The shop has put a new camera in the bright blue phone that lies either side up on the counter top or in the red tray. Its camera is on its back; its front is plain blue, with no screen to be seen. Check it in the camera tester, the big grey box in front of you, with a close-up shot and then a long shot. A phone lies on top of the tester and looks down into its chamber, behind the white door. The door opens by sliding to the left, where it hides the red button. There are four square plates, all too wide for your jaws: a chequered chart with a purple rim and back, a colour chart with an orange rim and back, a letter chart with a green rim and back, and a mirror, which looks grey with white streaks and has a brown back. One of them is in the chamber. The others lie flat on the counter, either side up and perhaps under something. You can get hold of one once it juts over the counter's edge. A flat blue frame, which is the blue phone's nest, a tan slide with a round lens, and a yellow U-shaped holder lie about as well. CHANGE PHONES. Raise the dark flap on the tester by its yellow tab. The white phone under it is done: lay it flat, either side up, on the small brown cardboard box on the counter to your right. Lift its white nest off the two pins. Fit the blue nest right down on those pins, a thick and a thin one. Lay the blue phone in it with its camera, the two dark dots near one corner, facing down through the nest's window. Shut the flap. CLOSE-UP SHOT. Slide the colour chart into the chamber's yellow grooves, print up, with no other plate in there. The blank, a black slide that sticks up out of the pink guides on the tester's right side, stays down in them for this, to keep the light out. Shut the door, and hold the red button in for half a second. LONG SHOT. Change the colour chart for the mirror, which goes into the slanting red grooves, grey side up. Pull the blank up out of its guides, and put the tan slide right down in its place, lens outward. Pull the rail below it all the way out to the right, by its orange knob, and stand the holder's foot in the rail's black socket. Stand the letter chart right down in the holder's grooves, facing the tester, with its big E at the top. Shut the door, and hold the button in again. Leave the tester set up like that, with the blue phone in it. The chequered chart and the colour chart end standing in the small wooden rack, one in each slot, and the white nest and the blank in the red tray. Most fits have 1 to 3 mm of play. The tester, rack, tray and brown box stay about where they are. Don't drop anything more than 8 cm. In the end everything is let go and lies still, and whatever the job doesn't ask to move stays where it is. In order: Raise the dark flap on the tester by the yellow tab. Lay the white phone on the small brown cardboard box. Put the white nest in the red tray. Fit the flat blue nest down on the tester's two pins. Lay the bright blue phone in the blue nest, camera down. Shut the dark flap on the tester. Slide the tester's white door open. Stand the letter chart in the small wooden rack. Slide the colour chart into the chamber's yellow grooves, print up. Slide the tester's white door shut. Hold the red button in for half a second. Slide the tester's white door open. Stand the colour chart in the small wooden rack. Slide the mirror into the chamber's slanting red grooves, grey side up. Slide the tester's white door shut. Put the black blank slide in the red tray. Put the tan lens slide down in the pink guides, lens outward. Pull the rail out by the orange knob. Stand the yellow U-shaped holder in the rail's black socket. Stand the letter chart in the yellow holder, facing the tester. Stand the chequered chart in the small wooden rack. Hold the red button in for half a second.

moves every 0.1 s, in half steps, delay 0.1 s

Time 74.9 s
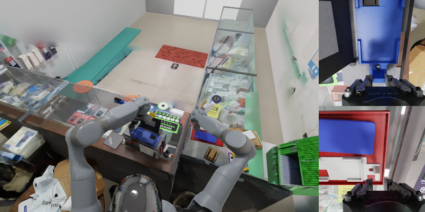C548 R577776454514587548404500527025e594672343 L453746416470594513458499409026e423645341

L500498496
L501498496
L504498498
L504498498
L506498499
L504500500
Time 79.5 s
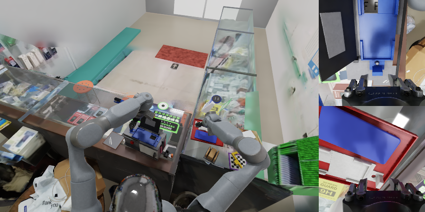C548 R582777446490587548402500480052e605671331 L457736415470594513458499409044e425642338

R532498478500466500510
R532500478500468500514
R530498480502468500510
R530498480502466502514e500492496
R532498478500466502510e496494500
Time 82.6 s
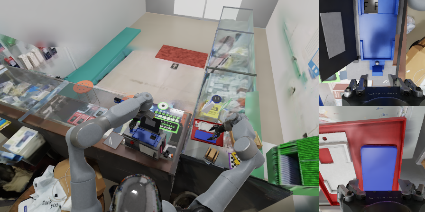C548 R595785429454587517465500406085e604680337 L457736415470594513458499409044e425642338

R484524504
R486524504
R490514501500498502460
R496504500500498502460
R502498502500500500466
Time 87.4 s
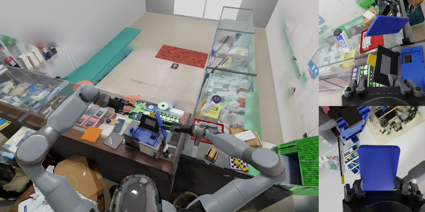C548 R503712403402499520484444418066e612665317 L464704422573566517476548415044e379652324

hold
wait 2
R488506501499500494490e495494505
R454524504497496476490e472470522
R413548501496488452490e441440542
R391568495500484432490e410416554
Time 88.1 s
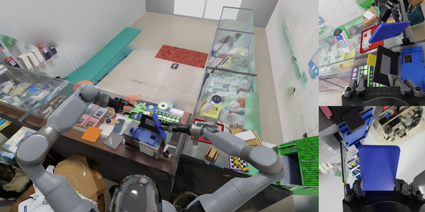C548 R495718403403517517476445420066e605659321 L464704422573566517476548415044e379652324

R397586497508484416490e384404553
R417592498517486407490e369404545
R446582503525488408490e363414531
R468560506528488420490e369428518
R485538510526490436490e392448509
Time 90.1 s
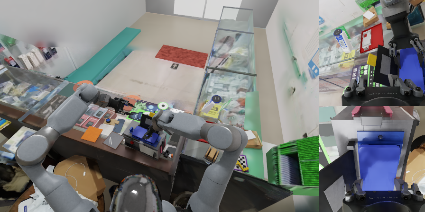C548 R478745406455587522457501410066e567635332 L464704422573566517476548415044e379652324

R500512496
R500512498
R500514498
R500516498
R500512496
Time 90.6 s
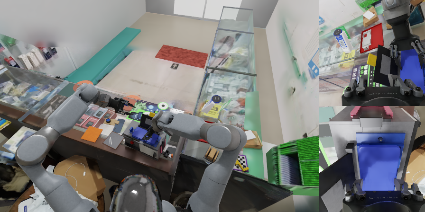C548 R478747406455587522457501410066e567636333 L464704422573566517476548415044e379652324

R502508498
R502504498
R502504498
R500504498
R500504498
R502504498
R502504498
R500504498
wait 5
R500502498500502500522
R500502498500502500522
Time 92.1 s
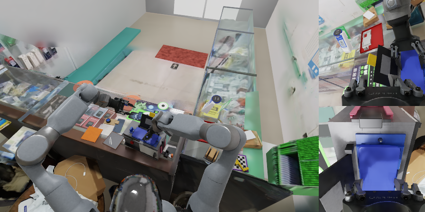C548 R478748406456587523457501410068e567636333 L464704422573566517476548415044e379652324

R500502498500500500518
R500498502500500500505
hold
R500496504
hold
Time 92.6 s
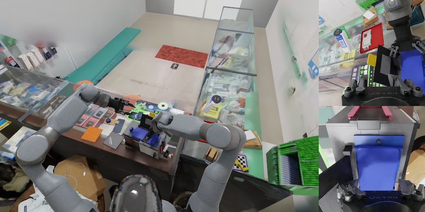C548 R478748405456587522457501410086e567636332 L464704422573566517476548415044e379652324

R508484497
R515470494
R525450489
R530442484
R534430482
R536428481e514464434
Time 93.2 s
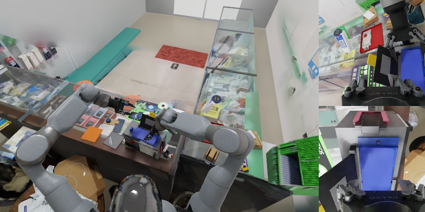C548 R484737402456587522457501410086e571632325 L464704422573566517476548415044e379652324

R531440486e501464441
R523456491
R511480493
R503494496
R501502496
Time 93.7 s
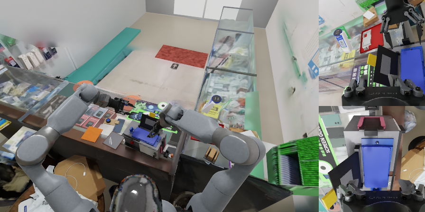C548 R488727401456587523457501410086e574628316 L464704422573566517476548415044e379652324

hold
R525500503e515502490
R582500512504502500500e543506470
R645502514e572514449
R673514497e587522439
R657526482496502502500e580526444
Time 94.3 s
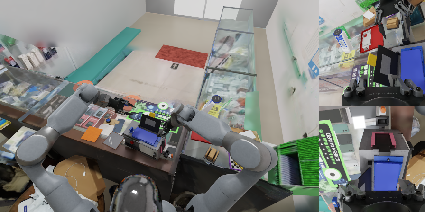C548 R513729402457587524457504410086e582629310 L464704422573566517476548415044e379652324

R602524475e554522461
R543510487e524510483
R505500493
hold
hold
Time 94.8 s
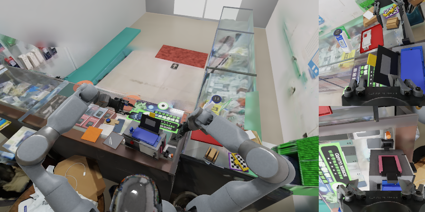C548 R526732399456587523456501410086e592632303 L464704422573566517476548415044e379652324

hold
hold
L500500500500500500522
L500500500500500500522
L500500500500500500516
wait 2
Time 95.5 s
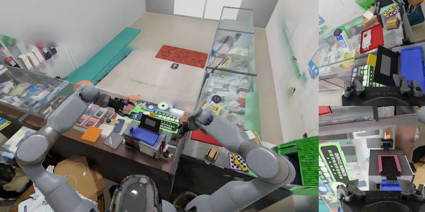C548 R526732399456587523456501410086e592632303 L464704422573566517476548415066e381652325

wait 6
L508510501499502510500e515494510
L533532506502508534500e557480533
L566550514508516562500e608468559
L591550521513520573500e646466569
L598536524517518570500e655476563
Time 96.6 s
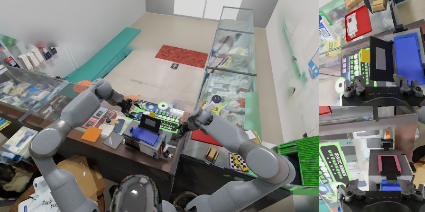C548 R526732399456587523456501410086e592632303 L474714424544588515452538421066e395648332

L585522522517512558500e637490545
L562508512512506535500e590498525
L523500507505502511500e535500510
L499498506
L497498504
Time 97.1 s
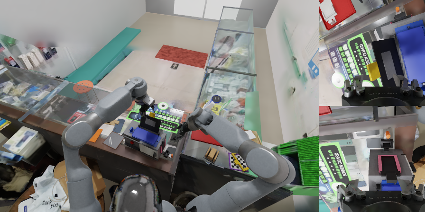C548 R526732399456587523456501410086e592632303 L487717427519596521438529427066e417645340

L498498502
L498498502
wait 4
L502518504502498500500
L507538505506498497500
L504546501
L504544498
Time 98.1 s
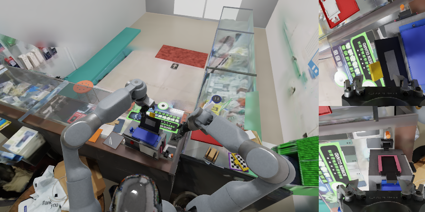C548 R526732399456587523456501410086e592632303 L488722428520595524439532427066e416646340

L506536503
L507536505
L500526498e487516508
L493514489e476510501
L491496477505500491495
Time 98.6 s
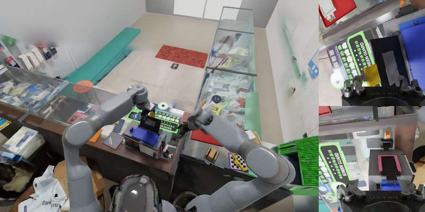C548 R526732399456587523456501410086e592632303 L487728429520595524439531427066e412649340

L490488469513500488495
L484482454518502486500
L484484437520504483500
L479488426522504481494
L478494420524504481494
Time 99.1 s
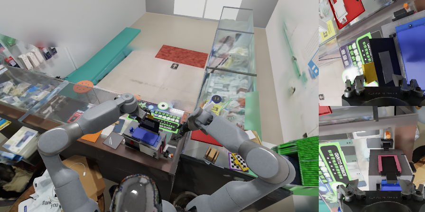C548 R526732399456587523456501410086e592632303 L482723420534585541447553434060e391648330

L488502437517504488495
L490512437516504486485
L484514434524502479486
L474528423527502476477
L482540420527504476484
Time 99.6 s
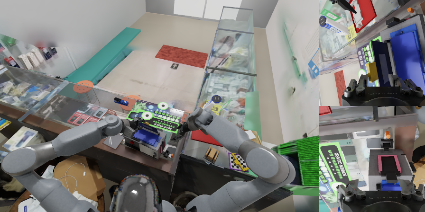C548 R526732399456587523456501410086e592632303 L477722407548565558458576449040e368658314

L485554425525504477480
L487564431525502477487
L491568441522502479490
L496566450516502482500
L496552466514502484500
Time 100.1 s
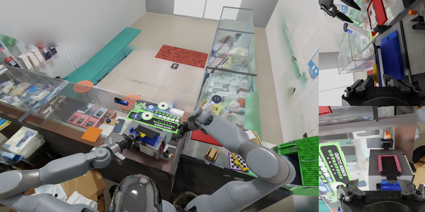C548 R526732399456587523456501410086e592632303 L473734395559539571475592471018e352678301

L497546476511502489500
L498538484507500491500
L499530488507500493500
L497522492505500495500
L497520494503500496500
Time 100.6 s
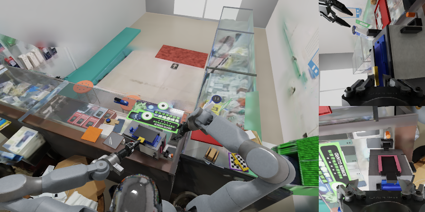C548 R526732399456587523456501410086e592632303 L472742391563528573482596479018e350686299

L498514498
L496516499502498498500
L496512500505498495500
L498514498
L498518498502500498500
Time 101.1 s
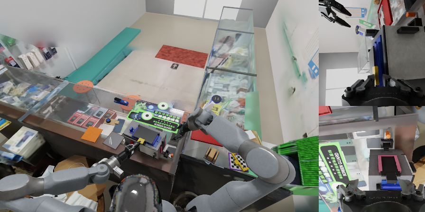C548 R526732399456587523456501410086e592632303 L472745391563523574486597482018e350688301

L500510500
L500508500
hold
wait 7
L488496485
L476490471
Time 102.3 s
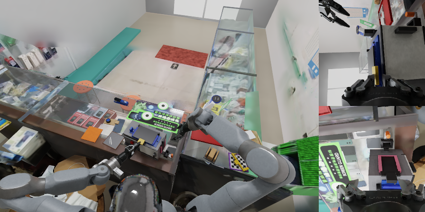C548 R526732399456587523456501410086e592632303 L471746390563522574486598484018e349690298

L471492449502504498510
L478496436503508496510
L508516453503510494534
L541530471505514493529
L554546479505518495519
